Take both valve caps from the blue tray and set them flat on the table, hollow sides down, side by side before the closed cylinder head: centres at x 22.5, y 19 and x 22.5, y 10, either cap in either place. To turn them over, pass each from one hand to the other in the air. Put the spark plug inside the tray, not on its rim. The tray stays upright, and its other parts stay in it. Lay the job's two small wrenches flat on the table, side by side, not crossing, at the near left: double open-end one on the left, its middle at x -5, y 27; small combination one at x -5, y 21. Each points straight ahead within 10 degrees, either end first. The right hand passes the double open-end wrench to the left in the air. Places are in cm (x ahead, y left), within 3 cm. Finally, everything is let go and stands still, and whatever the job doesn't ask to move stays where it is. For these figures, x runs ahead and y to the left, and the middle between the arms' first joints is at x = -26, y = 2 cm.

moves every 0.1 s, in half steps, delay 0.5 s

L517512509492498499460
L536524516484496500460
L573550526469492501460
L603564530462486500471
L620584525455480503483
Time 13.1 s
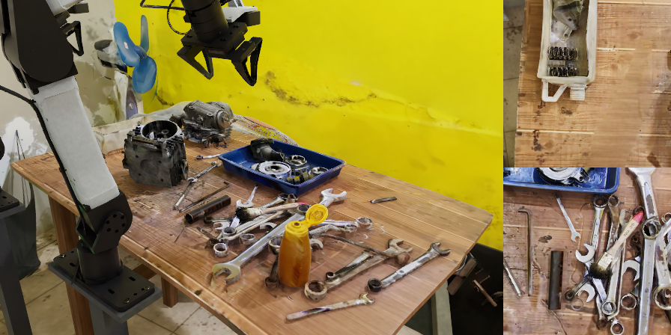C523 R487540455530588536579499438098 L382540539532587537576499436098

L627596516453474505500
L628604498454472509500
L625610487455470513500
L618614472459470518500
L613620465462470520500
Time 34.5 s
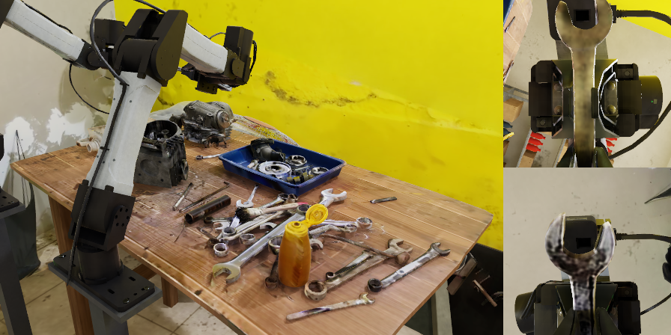C523 R454553541423511563485592465010 L448550536597508478515407533010

R498504498
R500504498
R500506498
R498504498
R500504498
R500504498
R498504498
R500504498
R500504500
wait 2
R500502500500498500519
R500502500500498500519
R522502491500502498514 L482500509504498501491
R545502487501508494500 L462504520508496501491
R576524506498530473500 L447518504526482512491
R611540527502552450500 L437526486547470522491
R637554542500564421500 L428538467574468532491
R655566542492570406500 L420550469591470540491
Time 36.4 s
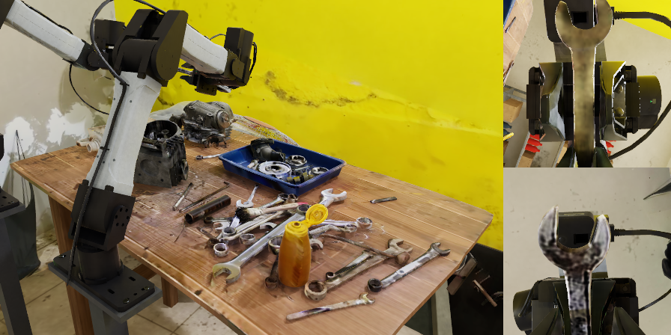C523 R454554541422511561485592463027 L448551536597508479515407534010

R671574521482566394500 L408576467595480553491
R682580500471562388500 L397592474595488563491
R688576473459552384537 L386598478592498569491
R690568453449546383537 L377598481590506573491
R691564445439536383517 L368598488583516576491
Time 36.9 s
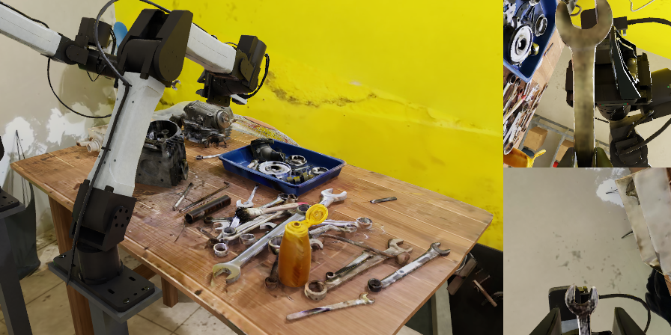C523 R464563540434526570489589457027 L438557532597524491526407528010

R691564445431530386500 L361598493579522579491
R678564459429522396500 L358598514570530582491
R665564467426518403500 L356598528560536582491
R631544478439512422500 L357600536546540582491
R603524486453510436500 L355600534532544578491
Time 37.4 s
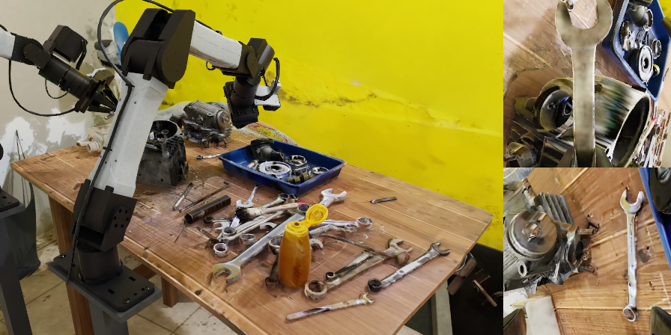C523 R491583535489572569527568432063 L413576517576563517565426482010

R566490492473508453500 L391594522521542560491
R543470499487508466500 L426592509511538544491
R531462499495508477500 L462574500506528527491
R526464500499508482500 L478556497501516516491
R524470500500508484500 L488532500500508510491
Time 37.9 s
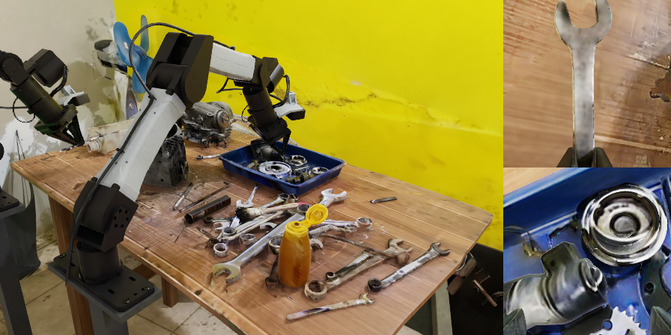C523 R515602529534589531545514412064 L385596517543585532584476452010

R522474499500508486500 L490518500497504508491
R518476501502506488500 L490510498497502506491
R512482502501504492500 L492508501
R506492501 L492506501
R502494502 L492506501
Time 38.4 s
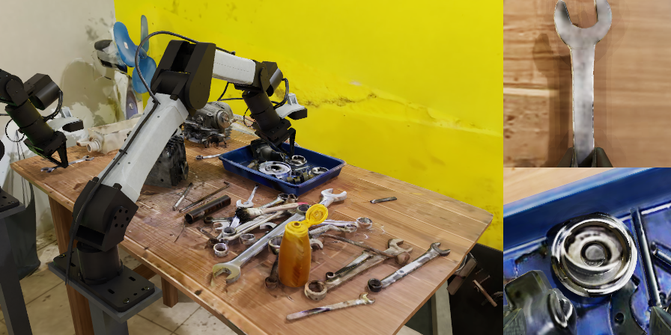C523 R520603529545586524547500412064 L375611519530589533578497438010

L494506499
L496504499
L498504500
hold
hold
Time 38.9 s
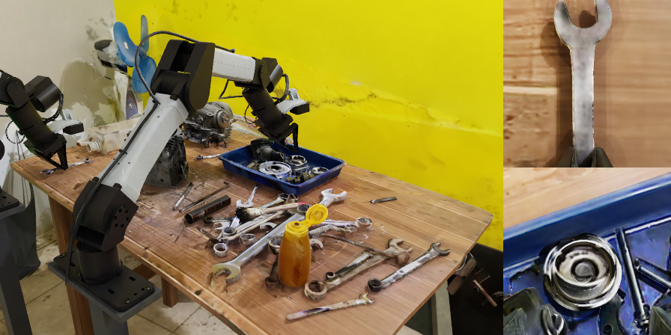C523 R522599529550584522544497410064 L374612519529590533577498437010

hold
hold
R513518506500500502506 L500500500500500500517
R526536512500500502506 L500500500500500500517
R536552516 L500500500500500500513
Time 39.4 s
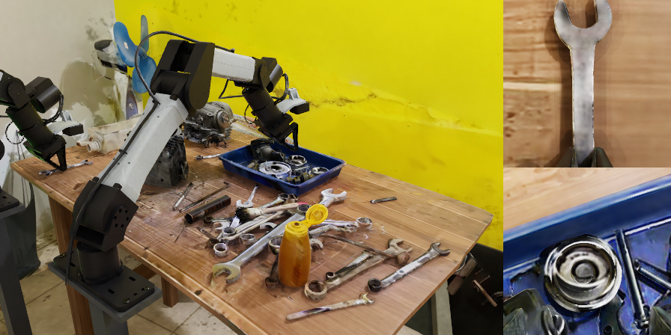C523 R522599529550583522544497410064 L374612519528591532577499436010

R536560514
R535548510
R534530505
R528528502
R524530502
R518522499
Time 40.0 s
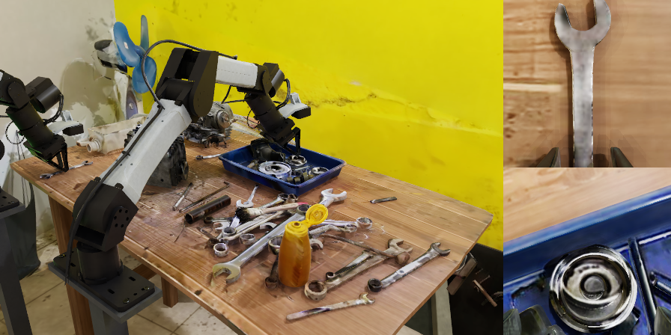C523 R524605532550583522544497410069 L374612519528591532577499436026

R513514496
R509512493
R507510493
R507510491
R507510491
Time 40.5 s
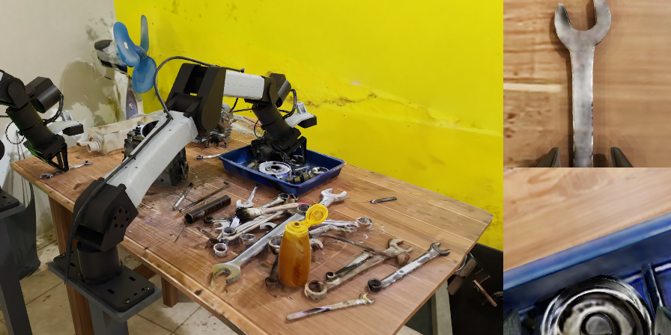C523 R528610534551583523544497410069 L374612519528591532577499436026

R507510493
R505508495
R500506498
R498506500
R496506499
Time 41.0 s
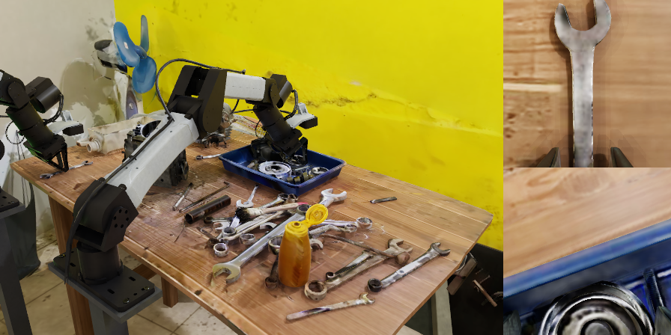C523 R529611534551583523544498410069 L374612519528591532577499436026

R496506499
R496506499
R496506499
R496506499
R496506499
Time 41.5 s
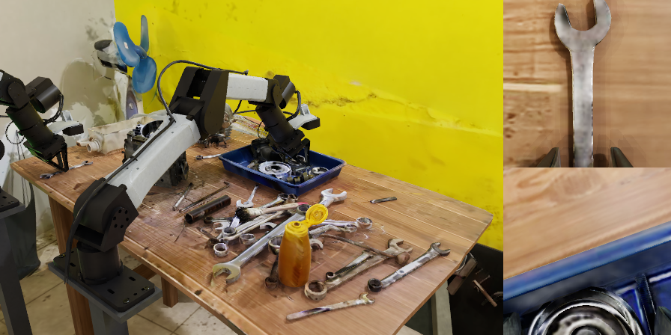C523 R530611534550583523544498410069 L374612519528591532577499436026

R496506499
R498506500
R498504498500500500477 L500480500
R498504498500500500477 L500458500
R493482491498500502489 L523424524508496489500
R488460486498500502490 L554390555518494476500
R478418482501500504490 L591394577521488459500
R471378479507498507490 L617410583519484446500
R432364508529496533490 L638424574512486437500
R399358539554496557490 L644424561505488432500
R369352559569498578490 L648416549499492427540
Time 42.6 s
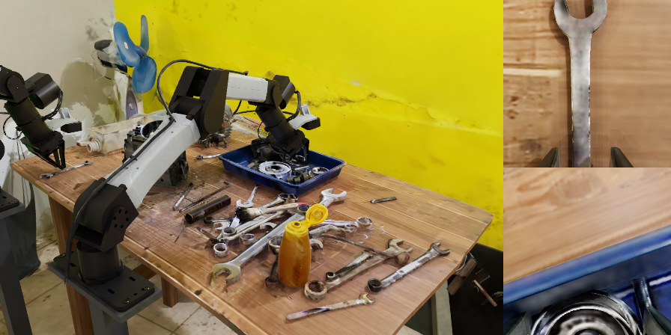C523 R531611534551583523544498410057 L374608519527591531577498437026

R346352565573498592490 L652410540496496424540
R334346551563498603490 L654406524490502423529
R330340538556496608490 L654404512484508421511
R336316527551496611490 L653400493478516418505
R340290515549494611490 L651400479476522417500
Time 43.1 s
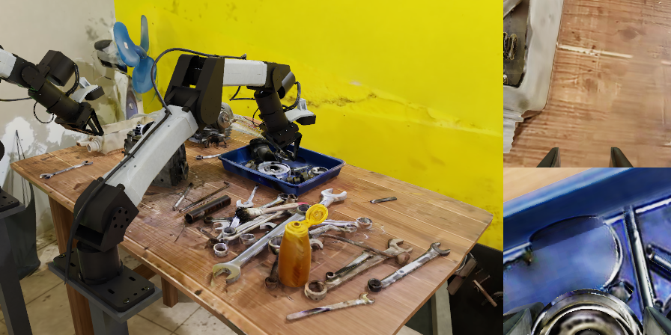C523 R520604529530592526544511411057 L396592537553569549579482441036

R352278499544492606490 L647400454470532418500
R366274487541488602490 L639404439466540420500
R394306479531488584490 L617414425465546428500
R419336477524488567490 L598428418465550436500
R448378480518492541490 L570448428471544455500
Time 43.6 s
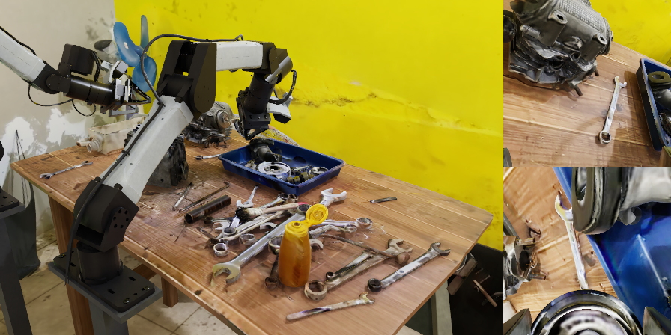C523 R491588535470581551517557420057 L425574545582531549557446438076

R468406485515494521490 L552464439475538468500
R479422489515496506490 L533474459483526481500
R485426490514498500490 L524480473487518490500
R489430492514498498490 L519484481493512495500
R489430492515498496490 L517482484497510495500
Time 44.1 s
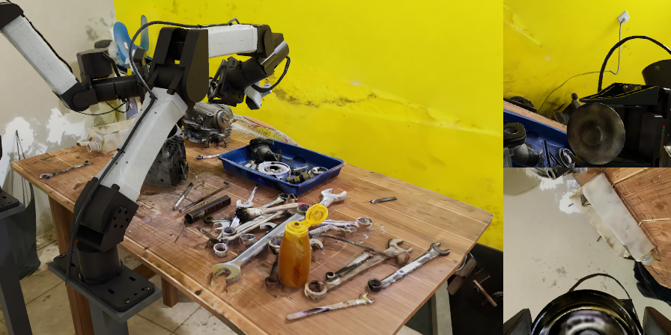C523 R473565535434546559484568429057 L447557536595489529511424437076

R491436493515500494490 L517484484499510496500
R495446495513500494490 L517484484499508496500
R496470497509500497490 L512490488500506498500
L507496493
R503518505 L502498498
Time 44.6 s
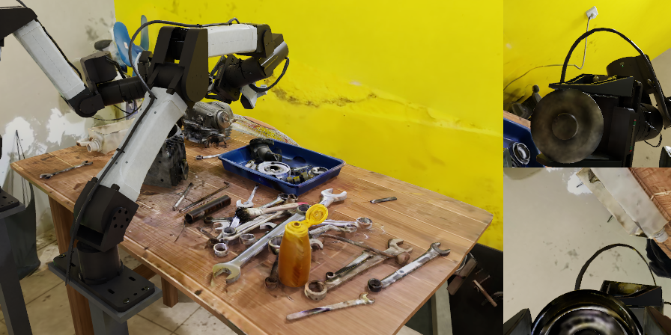C523 R470561534429538559477566429057 L452555531596480519494417445076

R503520505
R503520505
R504520503
R502520502
R502518502
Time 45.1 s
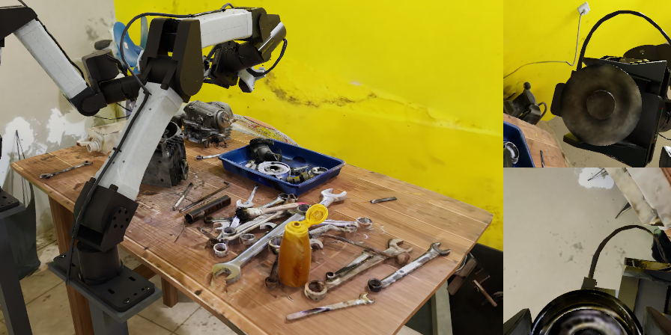C523 R469551533430535562479573434057 L453553529596478516490417445076

R502514502
R502510502
R502510502
R502510502 L518492501
R502510502 L536484500
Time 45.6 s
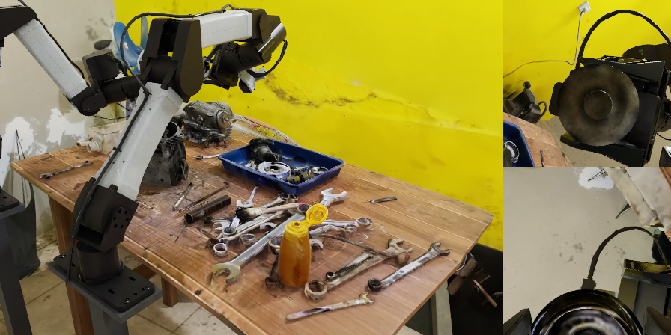C523 R469552533430535562479572434057 L454553529596479515490417446076

R502508502 L552476502
R502504500 L558476507504498499500
L550482514504494499500
L542488515504494499500
L524496514502494498500
L511494508502494498500
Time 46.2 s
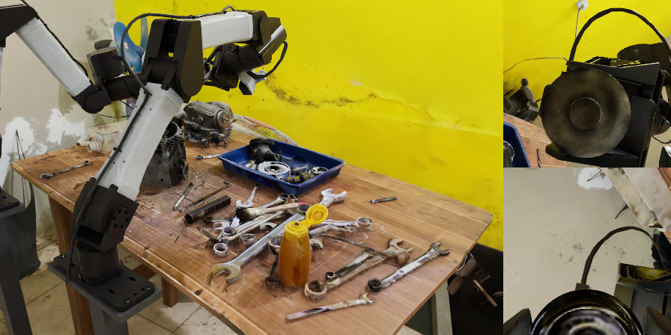C523 R469553533429535561479572434057 L458551528597479513489416446076

L503498507502494500500
L501498506502494500500
L499498508504494499500
L499496508504496499500
L499498506
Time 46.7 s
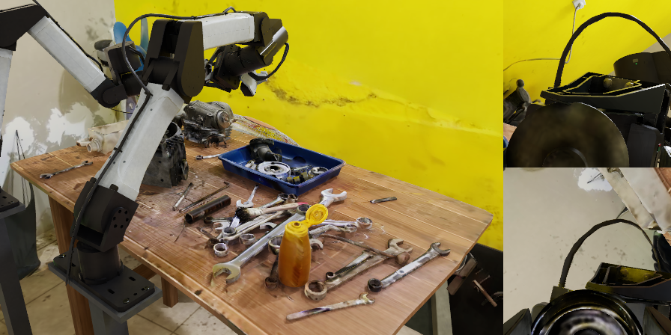C523 R470554533430536562478572434057 L467548529597479513489417446076

L499498506
L499500504502498500470
L499500504500498500470
L498492498502500498486
L497490495502502498489
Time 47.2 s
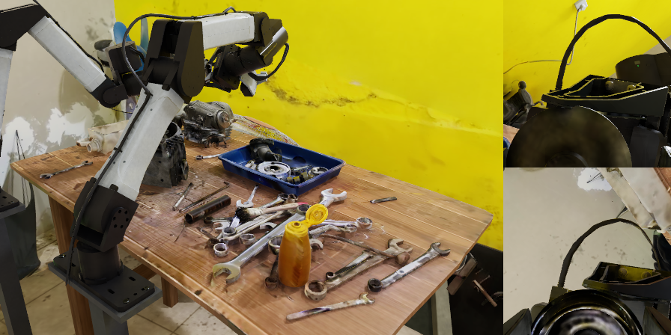C523 R470554533430536562478571433057 L467548529597479514489417445076

L497490495502502498489
L497490495502502498489
L499490496
L499492496
L498492498
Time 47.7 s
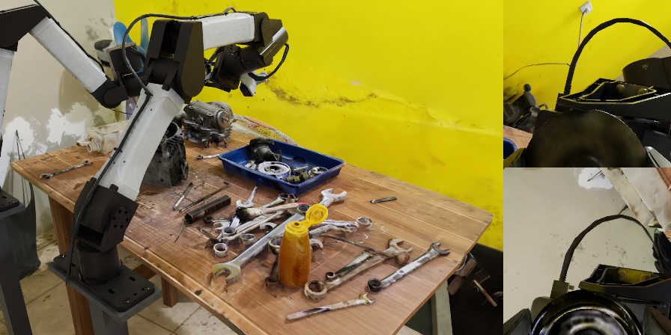C523 R470554533429535561478571434057 L468550530597480516492417445058

L498492498
L498492498
L498492498
L498492498
L498492498
L499494496
L499494496
L498494498
L498494498
L499494496
L499494496
L498496498
L498496498
L498496498
L499496496
L498496498
L500496498
R500500500498500500516 L500496498
R500500500498500500516 L500496498
R510502498500500500511 L482502509500498502490
R519502495 L467522527497492508490
R534512491498500498500 L465566557502478529490
R550518490500502490500 L466606588506466552490
R575548483490510462500 L464638602516460569490
R590574480478516436500 L456644602524460579490
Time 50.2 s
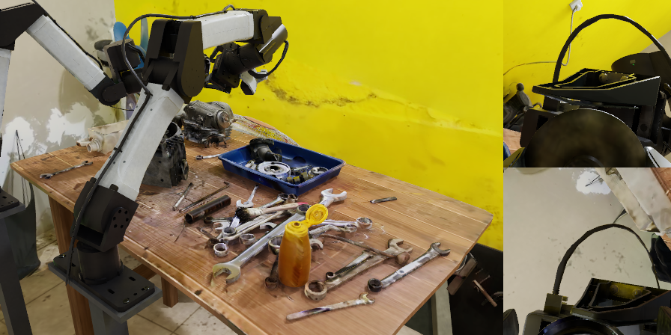C523 R470553533431538562479571433071 L467546529597477512488419443058

R603586465466520418500 L439632594534466582490
R615586453457522410500 L429614590540472583490
R628570433452524407500 L420600585542484583490
R639544416450524403500 L416600584539492587490
R650530410451524401493 L420606587535502588490
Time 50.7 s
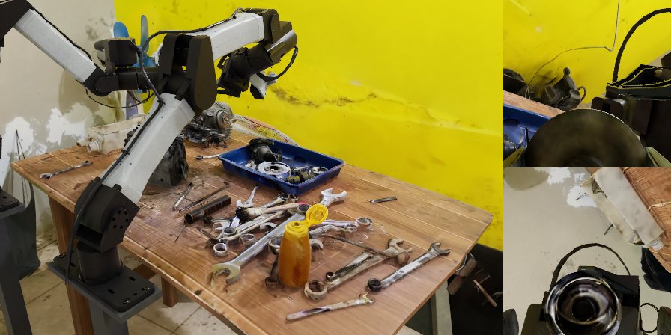C523 R478558531436548561483568429071 L461558537598504520515421440058

R658528407447526401493 L427612590530510592490
R656550419444526406500 L432632588522518594490
R655570429441528412500 L428654584513524597490
R632582448445526427500 L437652567508520576490
R609598462449522439500 L452642551508514554490
